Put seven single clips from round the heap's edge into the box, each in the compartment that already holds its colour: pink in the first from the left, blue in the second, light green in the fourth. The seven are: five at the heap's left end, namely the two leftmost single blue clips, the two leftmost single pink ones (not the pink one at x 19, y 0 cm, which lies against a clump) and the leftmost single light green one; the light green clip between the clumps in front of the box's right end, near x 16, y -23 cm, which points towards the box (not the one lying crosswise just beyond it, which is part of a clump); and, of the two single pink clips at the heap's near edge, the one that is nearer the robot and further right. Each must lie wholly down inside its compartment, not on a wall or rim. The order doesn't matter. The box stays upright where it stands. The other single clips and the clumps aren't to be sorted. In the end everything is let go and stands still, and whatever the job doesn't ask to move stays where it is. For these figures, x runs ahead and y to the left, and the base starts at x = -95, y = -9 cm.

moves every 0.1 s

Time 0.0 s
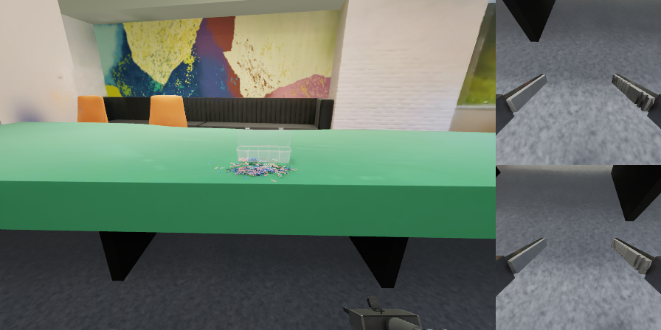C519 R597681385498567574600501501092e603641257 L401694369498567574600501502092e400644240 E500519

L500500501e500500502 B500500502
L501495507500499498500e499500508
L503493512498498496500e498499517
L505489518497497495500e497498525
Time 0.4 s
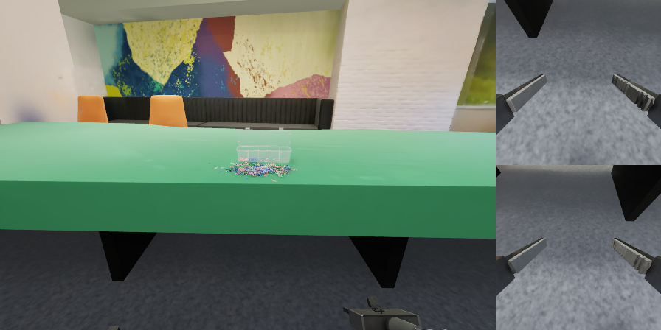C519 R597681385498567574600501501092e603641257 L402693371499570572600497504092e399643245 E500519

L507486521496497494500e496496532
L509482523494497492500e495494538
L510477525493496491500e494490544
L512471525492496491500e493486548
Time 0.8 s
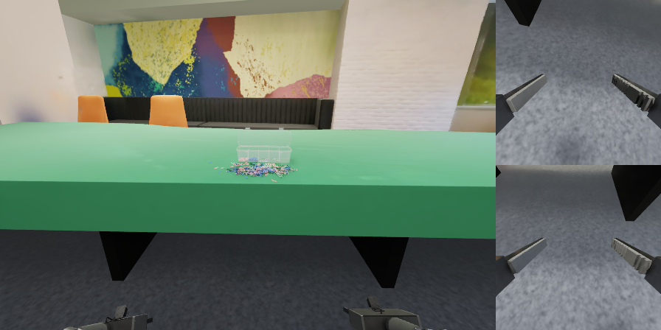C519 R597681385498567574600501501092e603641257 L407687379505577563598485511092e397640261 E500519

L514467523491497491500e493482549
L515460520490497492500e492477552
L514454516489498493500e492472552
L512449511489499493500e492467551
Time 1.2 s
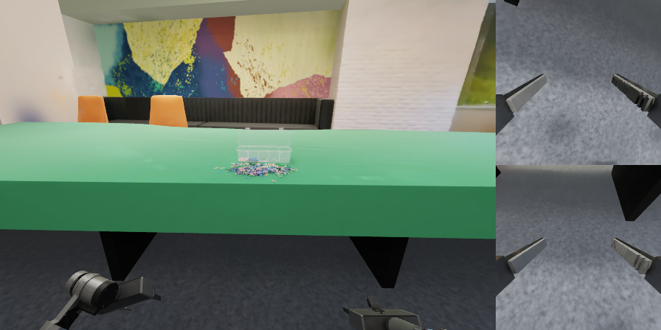C519 R597681385498567574600501501092e603641257 L413671385513586549595476518092e393630282 E500519

L511443505489499494500e491462549
L508439499488500496500e491457547
L504436493488500498500e492453544
L500432487488500500500e491449540
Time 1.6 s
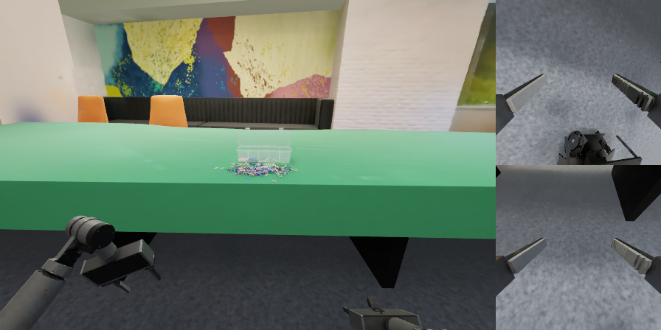C519 R597681385498567574600501501092e603641257 L416647382517593531594475524092e390612300 E500519

L495431482488501502500e492447535
L491431478489501503500e492447529
L488434474491501504500e492449522
L484435471491501505500e492450518
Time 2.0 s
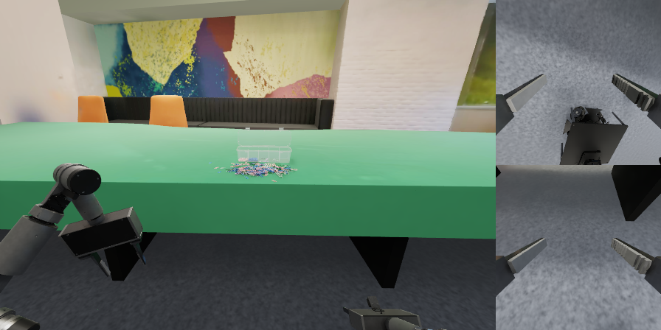C519 R597681385498567574600501501092e603641257 L412620370513598513595484526092e386591312 E500519

L482439471492501506500e494452514
L482444472494501506500e494456510
L482450474495500506500e495461506
L483457477496500505500e496466504
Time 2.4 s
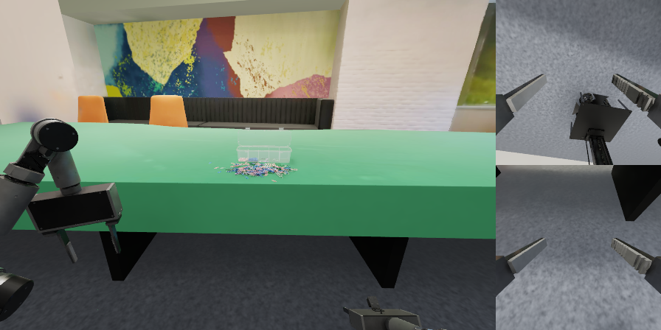C519 R597681385498567574600501501092e603641257 L404598358505600502597495525092e384574316 E500519

L486465481497500504500e497472502
L489475486498500504500e497479501
L494485493e499488500
L498493499e500495500
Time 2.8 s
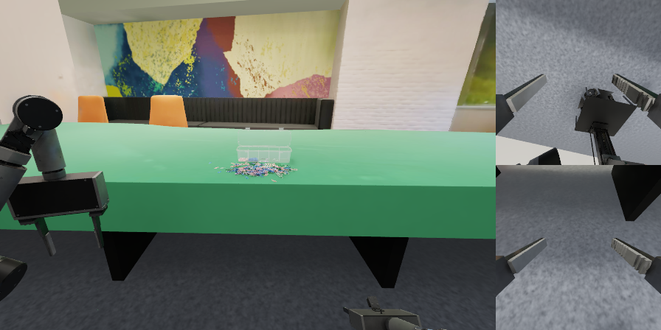C519 R597681385498567574600501501092e603641257 L400590352500600499597500525092e383567316 E500519

L500498501
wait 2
L500498502
L500498502
hold
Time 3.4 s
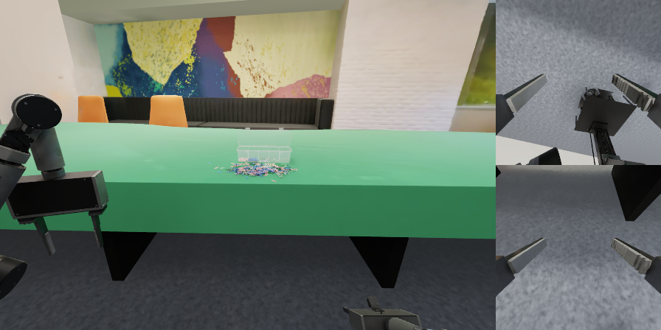C519 R597681385498567574600501501092e603641257 L400589352500600499597500525092e383566316 E500519

hold
hold
L500494500500500500460
L500488500500500500460
L500489500500500500460
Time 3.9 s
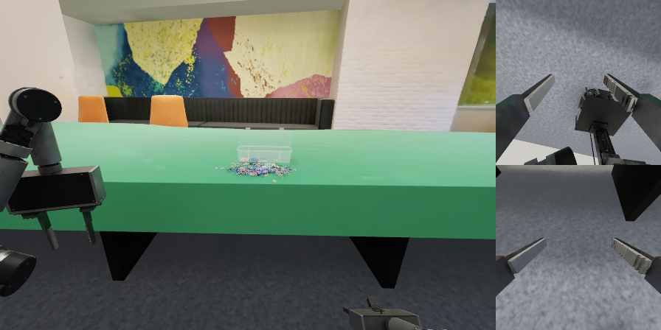C519 R597681385498567574600501501092e603640257 L399586352500600500597500525063e387565317 E500519

L502490500500500500460
L501487500500500500462
L500487500500500500475
L500488500499500500489
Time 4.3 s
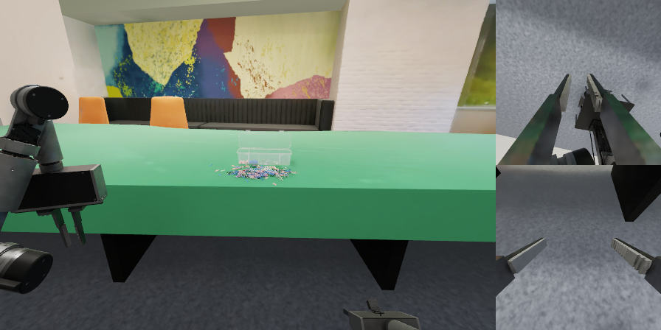C519 R597680387499567575600501500092e603637258 L400582354500600499597500525022e393562321 E500519

R500502500 L500486500
R500503500 L500487500
R500504500 L500487500e492486499
R500505500 L500486500e491485498
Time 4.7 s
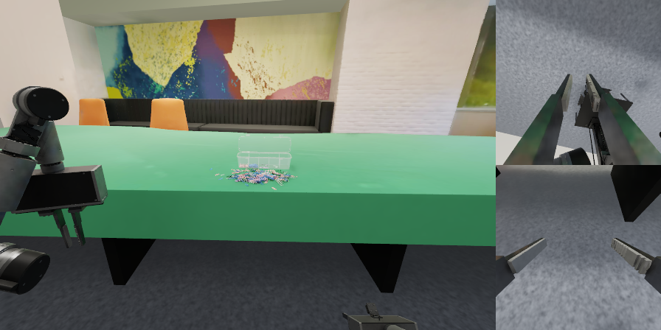C519 R596686386500567574600501500092e600637257 L398583355500600499597500524020e389562321 E500519

R500503499 L500488500
R500504499 L500488500
R500506500 L500486500
R500505500 L500487500
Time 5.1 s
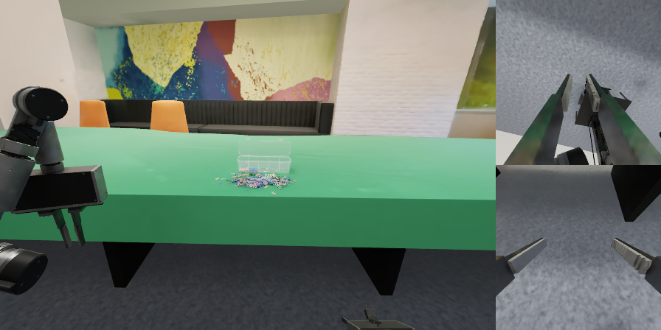C519 R594694383499567574600501501092e600641254 L398586351500600499597500525020e388565316 E500519

R500504500 L500487500
R500505500 L500486500
R500504499 L500488500
R501503500 L500488500
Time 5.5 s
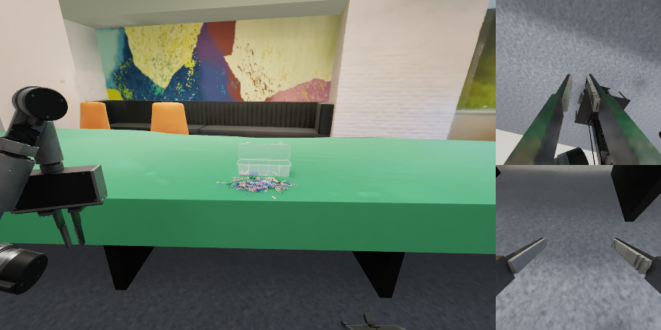C519 R600699386499567574600501501092e606641257 L403586353500600499597500526020e394565319 E500519

R501505500 L500486500
R500505499 L500487500e495486499
R500504500 L500487500e494486499
R501504500 L500486500
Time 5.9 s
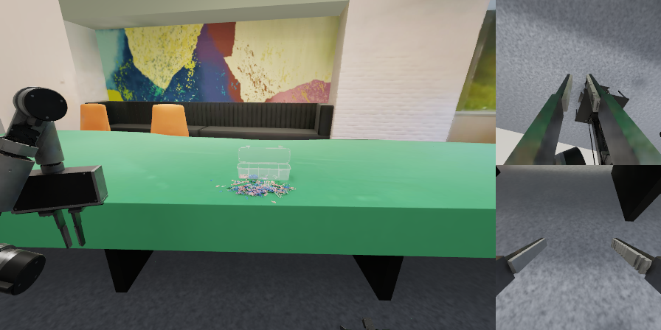C519 R597703387498567574600501501092e603639258 L400584353500600498597500526020e390564319 E500519

R501504500 L500488500
R500505499 L500488500
R500505500 L501486500e491484498
R501504500 L500487500e486484497
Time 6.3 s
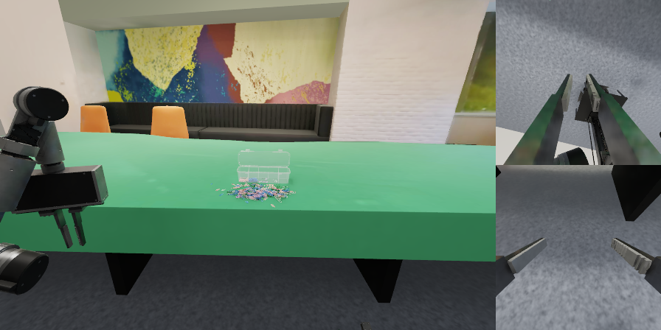C519 R596706382499567574600501500092e602638255 L400583350500600499597500525020e390563316 E500519

R500503500 L499493500
R501505499 L500498500
R501506499 Le497499499
R500505500 Le495499499
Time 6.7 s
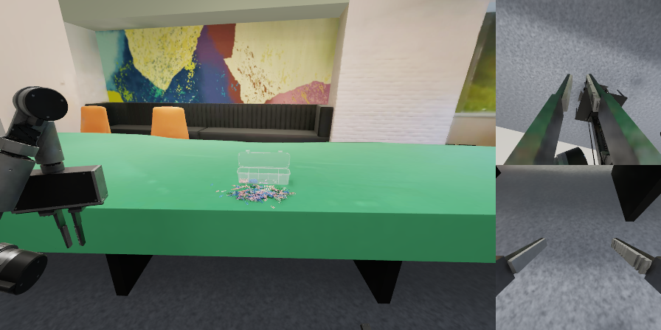C520 R596711387499567574600501500092e602641260 L399586356500600499597500525020e389566321 E500519

R500502500
hold
hold
R499506493499500500500e500500496
R496520472495499500500e499503484
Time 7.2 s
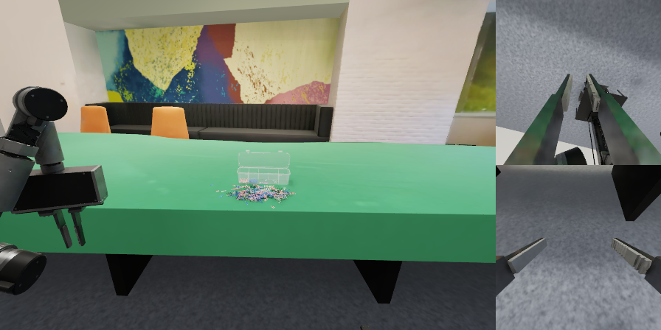C520 R595713385499568574600501501092e601641258 L399586356500600499597500525020e389566321 E500519

R494535445489498500500e498506469
R493549417484498499500e498506454
R493553395481498498500e497504443
R494552378478499498500e497499435
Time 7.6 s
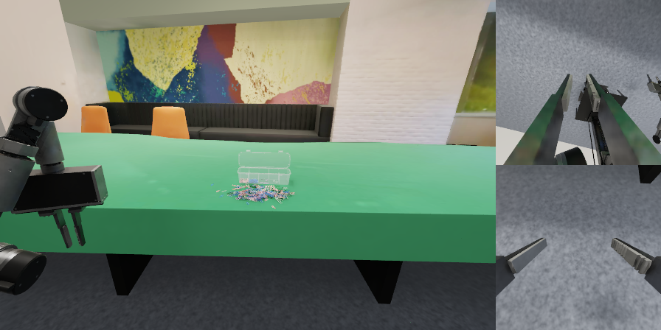C519 R593728347498584555600500504092e602637238 L400581355500600499597500525020e390560320 E500519

R497544369478500498500e497493431
R501533365477499497500e496487431
R503521368478500496500e496482435
R505510381480501496500e497478442
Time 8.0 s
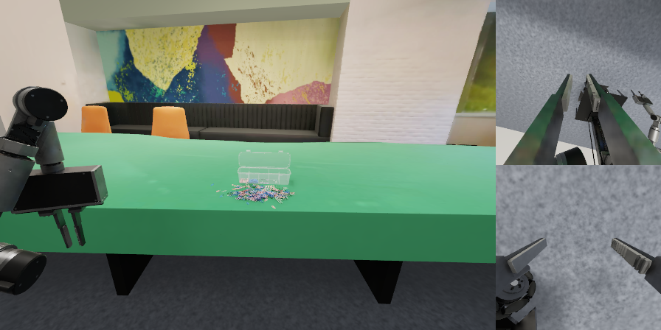C519 R593740292502597525600497505092e600632211 L400581355500600499597500525020e390560320 E500519

R506502399483501497500e498478453
R506497424487501497500e498481464
R504496455493500498500e499488480
R501498483e500494492
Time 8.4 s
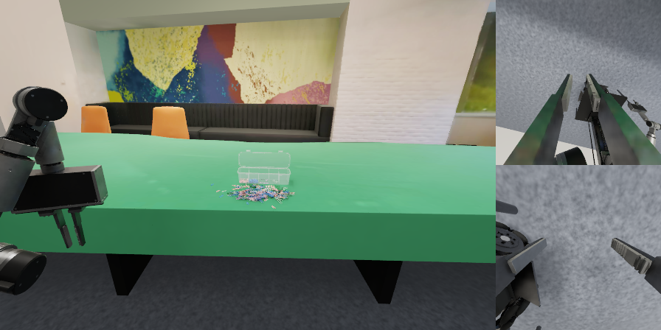C520 R594746265505599510600494504092e598631198 L399586356500600499597500525020e389566321 E500519

R500500497
hold
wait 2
B504498500
B509496500
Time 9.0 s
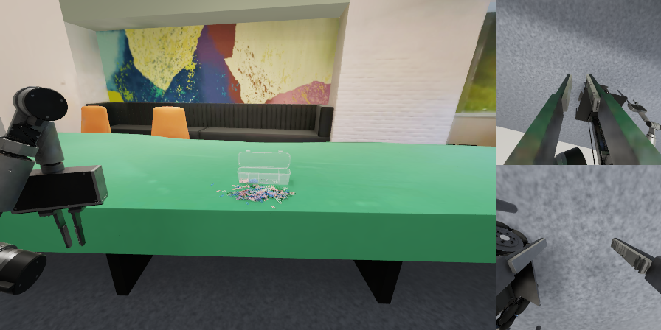C520 R594746265505599510600494504092e599631198 L399586356500600499597500525020e389566322 E500519

B513493500
B516492500
B517491500
B517491500
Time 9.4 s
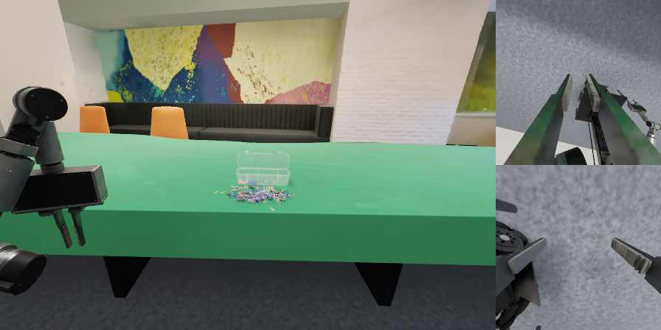C519 R597744267505599510600494504092e601630200 L403585358500600499597500524020e392565324 E500519

B517491500
B517491500
B517491500
B516491500
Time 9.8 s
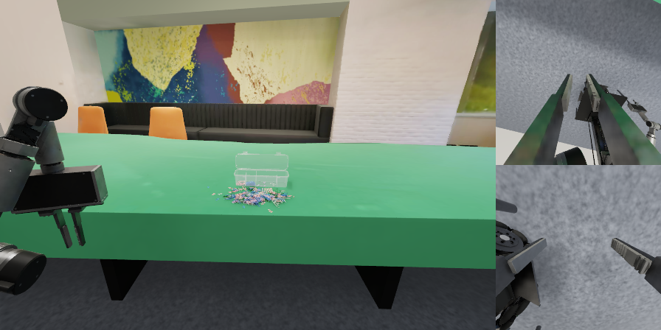C519 R596742264505599510600494504092e600628196 L401583354500600499597500525020e391563320 E500519

B516491500
B516491500
B517491500
B517490500
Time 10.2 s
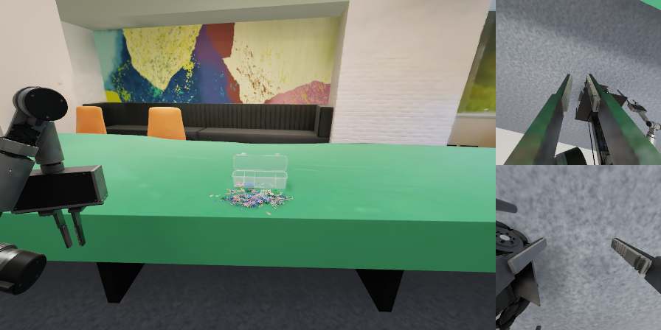C519 R594744262505599510600494504092e598629195 L400585353500600499597500524020e389564319 E500519

B517490500
B517490500
B517491500
B517491500
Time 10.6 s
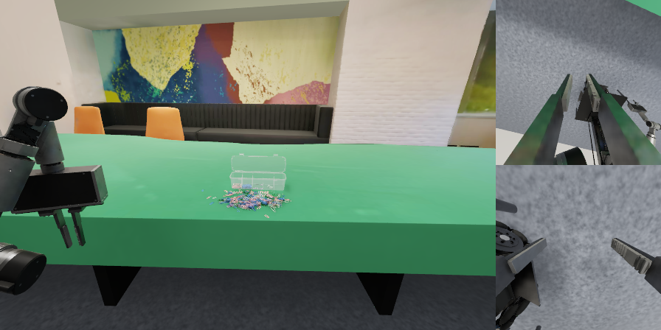C520 R594748264505599510600494506092e600633197 L399589352500600499597500526020e389568318 E500519

B516491500
B516491500
B516491500
B517491500
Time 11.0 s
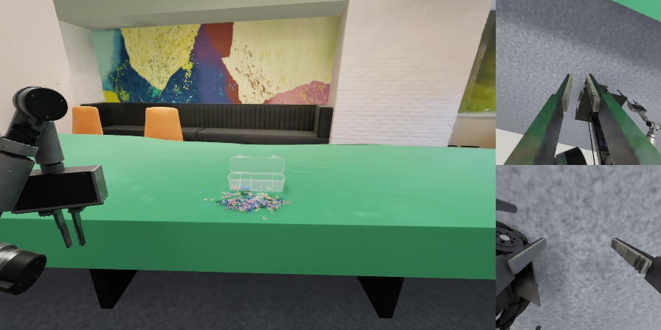C519 R595742264505599510600494505092e600627197 L400583354500600499597500525020e390562319 E500519

B517491500
B517491500
B517491500
B517491500
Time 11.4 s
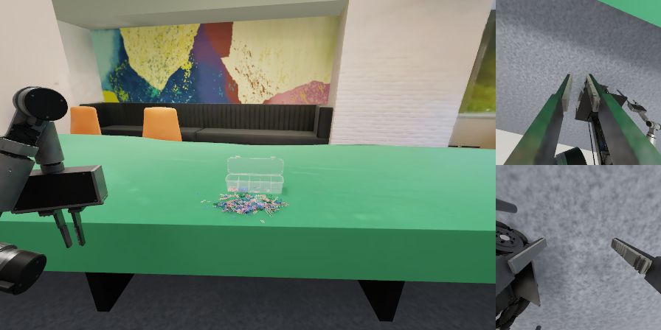C519 R594745261505599510600494504092e598631193 L400586352500600499597500524020e389566318 E500519

B517491500
B516491500
B516491499
B516491500
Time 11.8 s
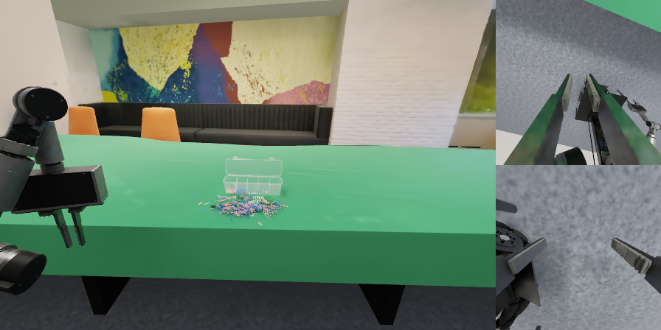C519 R596746266505599510600494505092e601631199 L401587355500600499597500525020e391566321 E500519

B517491500
B517490500
B517490500
B517490500
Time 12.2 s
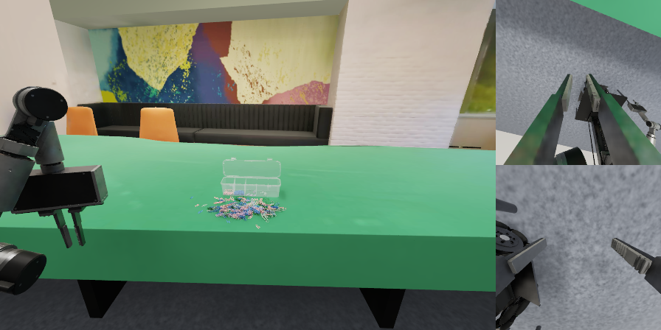C519 R599746267505599510600494508092e606632200 L401587350500600499596500528020e392566316 E500519

B517491500
B517491500
B516491500
B516491500
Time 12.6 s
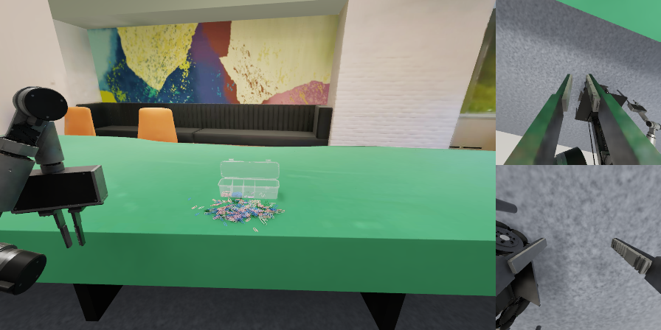C519 R595745264505599510600494504092e600631196 L400586354500600499597500525020e390565320 E500519

B516491500
B517491500
B517491500
B517491500
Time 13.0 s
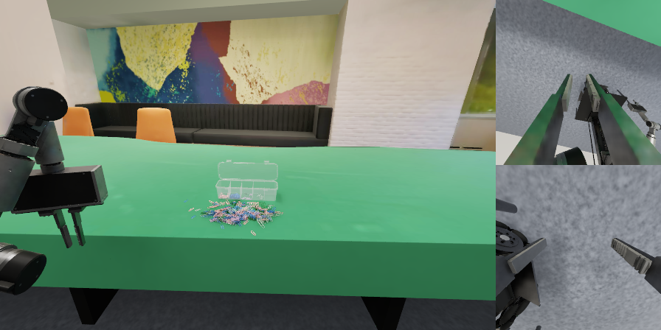C519 R595745262505599510600494505092e600631195 L400586351500600499597500525020e390566317 E500519

B517491500
B517491500
B517491500
B516491500
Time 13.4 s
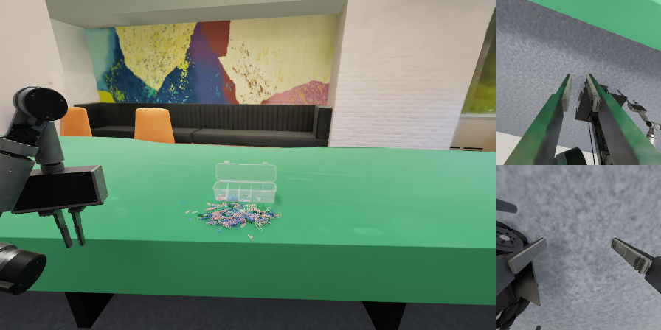C518 R593743265505599510600494505092e598628198 L398583354500600499597500526020e388563320 E500519

B516491500
B516491500
B517491500
B517490500
